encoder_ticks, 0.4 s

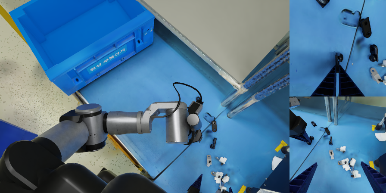R joints 48 -21 14 -143 -6 30 -89, 249 -218 105, 82 13 -56, 17 -98 2, 103. L joints -42 10 -43 -85 29 82 30, 358 -61 19, 20 -26 -94, 4 -96 28, 8. Camera 166 25 1012, 21 15 -97, 56 -83 0
2591,1805,2204,419,1977,2384,1041,103,1568,2163,1562,1077,2382,2976,2388,8

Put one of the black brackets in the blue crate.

2591,1805,2204,419,1977,2384,1041,103,1566,2166,1566,1059,2384,2994,2382,0
